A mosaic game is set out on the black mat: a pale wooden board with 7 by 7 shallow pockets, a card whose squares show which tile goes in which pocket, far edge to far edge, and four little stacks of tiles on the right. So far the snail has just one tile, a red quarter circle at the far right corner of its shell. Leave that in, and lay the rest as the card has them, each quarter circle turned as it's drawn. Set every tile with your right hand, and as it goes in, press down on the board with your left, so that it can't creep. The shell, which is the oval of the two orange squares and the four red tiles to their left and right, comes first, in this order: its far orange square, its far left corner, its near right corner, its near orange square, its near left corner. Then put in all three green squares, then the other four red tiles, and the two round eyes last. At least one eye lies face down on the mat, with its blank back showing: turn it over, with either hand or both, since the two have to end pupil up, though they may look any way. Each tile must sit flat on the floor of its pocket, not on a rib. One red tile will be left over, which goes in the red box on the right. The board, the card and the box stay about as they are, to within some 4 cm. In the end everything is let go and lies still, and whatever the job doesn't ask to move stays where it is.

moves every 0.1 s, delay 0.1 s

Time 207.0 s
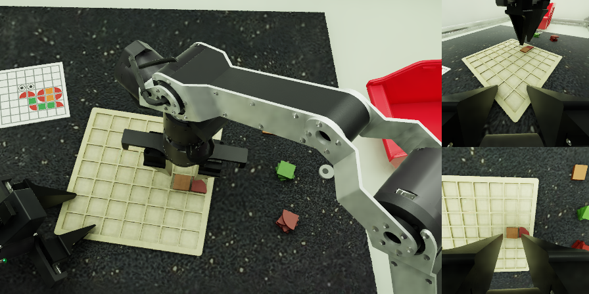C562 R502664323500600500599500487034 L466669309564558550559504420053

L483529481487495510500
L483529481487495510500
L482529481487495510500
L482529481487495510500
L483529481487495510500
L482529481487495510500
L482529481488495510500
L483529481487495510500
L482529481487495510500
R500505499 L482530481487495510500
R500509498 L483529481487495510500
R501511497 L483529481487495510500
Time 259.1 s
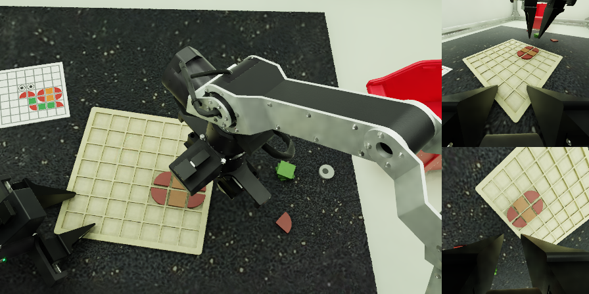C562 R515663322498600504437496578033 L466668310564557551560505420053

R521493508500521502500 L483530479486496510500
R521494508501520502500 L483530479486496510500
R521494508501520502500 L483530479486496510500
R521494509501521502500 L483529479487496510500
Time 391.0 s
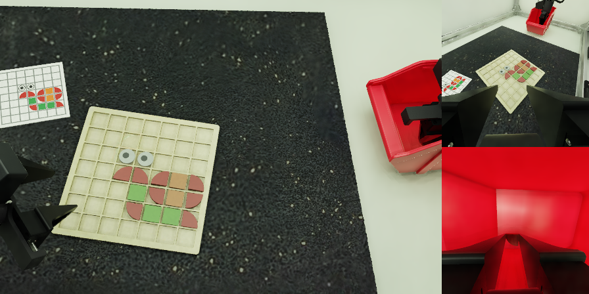C562 R603667344500600500599500513023 L464641306557570543561500421053

hold
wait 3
R500500500500500500514
R500500500500500500512
R500500500500500500507
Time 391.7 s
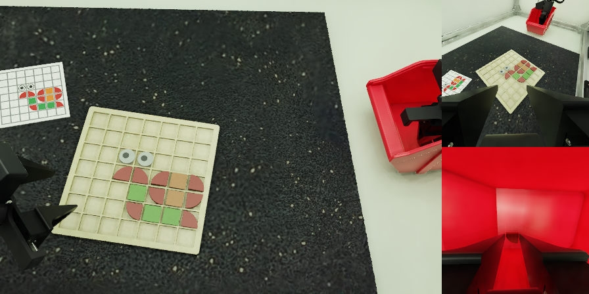C562 R603667344500600500599500513031 L464641306557570543561500421053

hold
hold
hold
R500489500
R500478500
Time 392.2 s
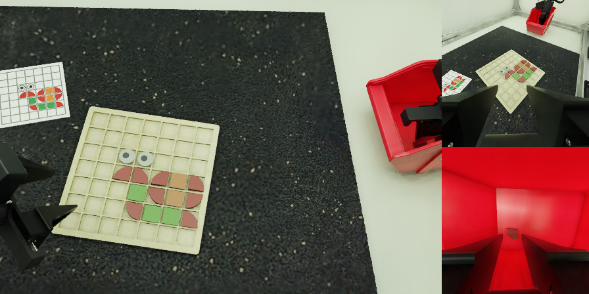C562 R603667344500600499599500513034 L464641306557570543561500421053

R500462501
R502447505
R502439506503499499500
R502436506504500499500
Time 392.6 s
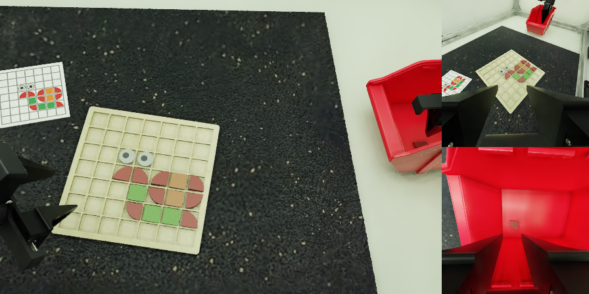C562 R603654343499600496599501513034 L464641306557570543561500421053

R502440506504500499500
R502445505503500499500
R497454489
R491460475
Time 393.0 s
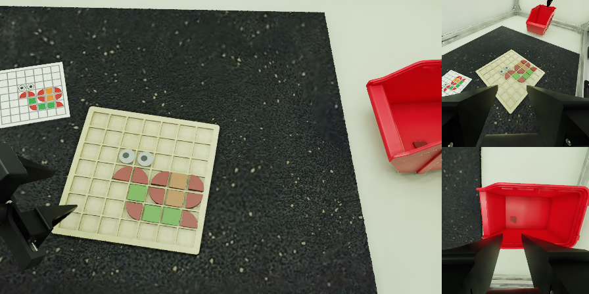C562 R603634343500600498599500513034 L464641306557570543561500421053

R493474478
R497486490
R500495498
hold
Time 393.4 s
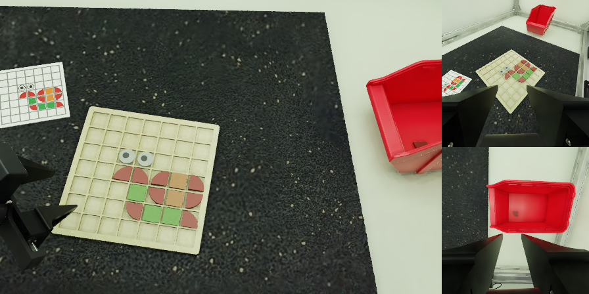C562 R601626337500600500599500513034 L464641306557570543561500421053

hold
hold
hold
hold
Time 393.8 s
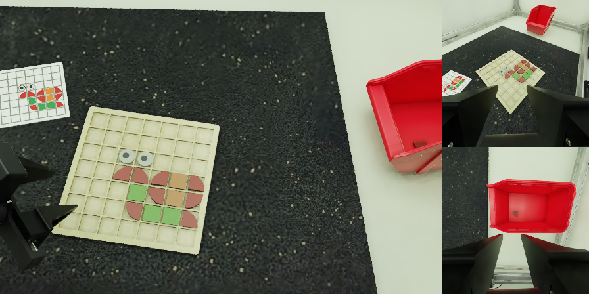C562 R601626337500600500599500513034 L464641306557570543561500421053

hold
hold
hold
hold
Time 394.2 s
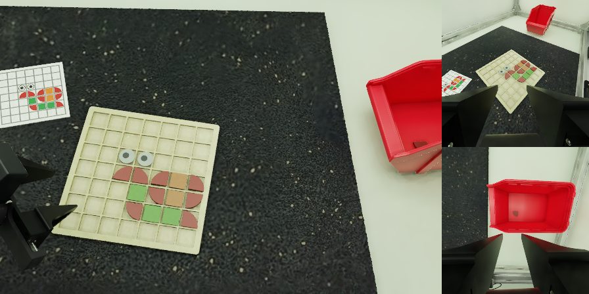C562 R601626337500600500599500513034 L464641306557570543561500421053

hold
hold
hold
hold
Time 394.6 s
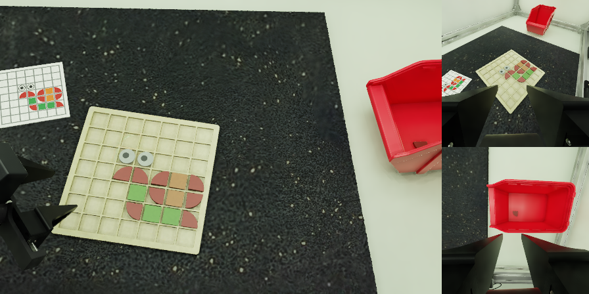C562 R601626337500600500599500513034 L464641306557570543561500421053

done
